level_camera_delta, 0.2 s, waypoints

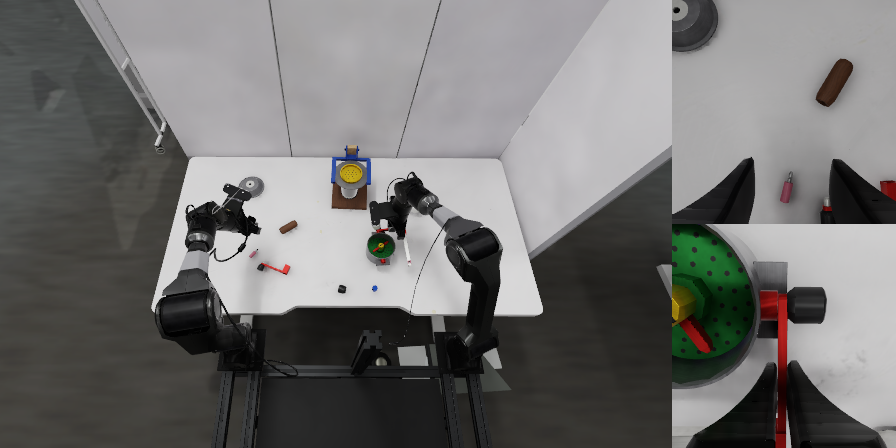R 185 975 511, -7 100 -1, -8 1 100, 5. L -252 879 475, 20 89 41, 91 -1 -41, 42. Camera 1043, 1 88 47, 100 -1 0

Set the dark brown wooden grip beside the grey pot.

R500500500500500500495 L543555536498539495501
